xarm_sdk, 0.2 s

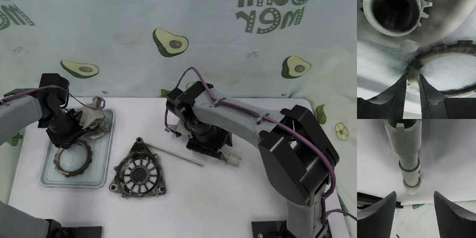R 231 -146 44, -16 -31 -94, 89 -46 0, 48. L 277 337 17, -1 0 -100, -83 -55 1, 16. Camera 52 -5 728, 38 -1 -92, -3 -100 0
right.set_servo_cartesian([230.5, -146.3, 43.6, -179.8, 20.7, 63.0])
right.set_gripper_position(473)
left.set_servo_cartesian([277.1, 336.7, 17.0, 179.6, 0.2, -56.5])
left.set_gripper_position(160)

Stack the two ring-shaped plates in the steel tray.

right.set_gripper_position(465)
left.set_servo_cartesian([277.1, 336.3, 16.9, 179.5, 0.1, -56.5])
left.set_gripper_position(40)
